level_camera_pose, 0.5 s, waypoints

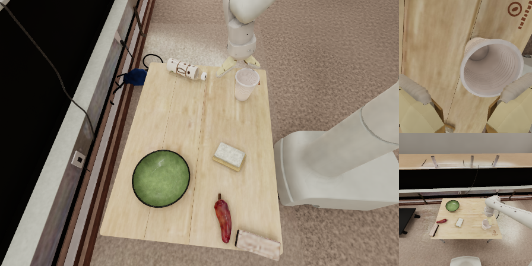R 155 553 555, 10 99 2, 98 -10 18, 147. Camera 703, 0 89 46, 100 0 0
R539638389510599502598490518147

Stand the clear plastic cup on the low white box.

R539641388510599502598490518091
